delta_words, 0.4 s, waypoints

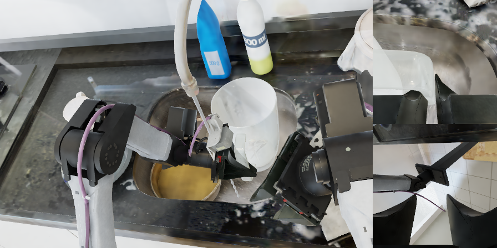R -54 612 301, -56 75 35, 62 66 -42, 44. L -107 869 513, 94 27 -19, -18 -6 -98, 8. Camera 847, -23 77 60, 96 29 0

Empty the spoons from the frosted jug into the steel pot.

R right 0 open 1 L right 3 up 10 away 1 tipaway 2 cw 1 tipright 2 close 8
